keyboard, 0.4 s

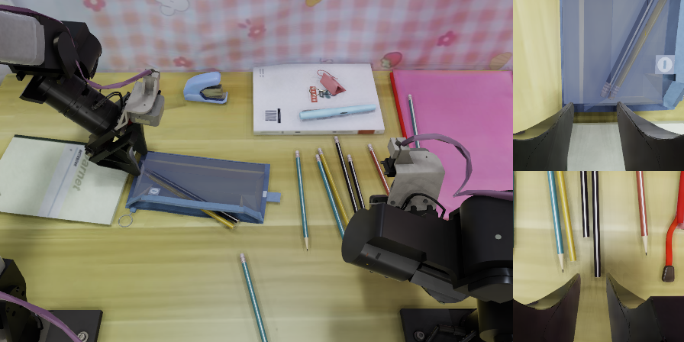R 178 548 264, -7 70 71, 100 3 7, 25. L -196 566 426, 64 76 -8, -11 -2 -99, 42. Camera 590, 0 82 58, 100 0 0

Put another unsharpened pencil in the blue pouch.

R> a2 f14 w11 e1 L> x1
